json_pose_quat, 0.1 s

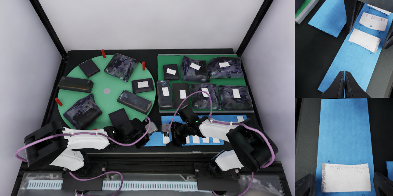R 156 -88 21, -3 63 -78, 100 4 -1, 68. L 156 6 61, 33 -61 -72, -88 -47 0, 0. Camera -166 -7 965, 51 2 -86, 2 -100 -2
{"right": {"position": [0.156, -0.088, 0.021], "rotation": [0.242, -0.656, -0.678, -0.227], "gripper": 0.068}, "left": {"position": [0.156, 0.006, 0.061], "rotation": [0.192, 0.795, -0.477, 0.323], "gripper": 0.000}}

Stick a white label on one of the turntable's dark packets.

{"right": {"position": [0.156, -0.087, 0.022], "rotation": [0.242, -0.655, -0.678, -0.229], "gripper": 0.067}, "left": {"rotation": [0.192, 0.794, -0.478, 0.323]}}
